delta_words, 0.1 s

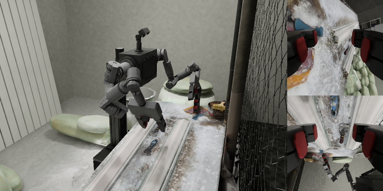R 66 732 1429, 25 78 57, -91 0 41, 106. L 398 759 1871, -23 39 -89, -47 -85 -25, 106. Base. Head 8 52. Camera 853, 0 34 94, 100 0 0

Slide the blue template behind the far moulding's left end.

R right 0 tipaway 0 close 1 L right 3 down 6 near 8 tipaway 2 ccw 5 tipleft 7 close 1 B500500500 E500500
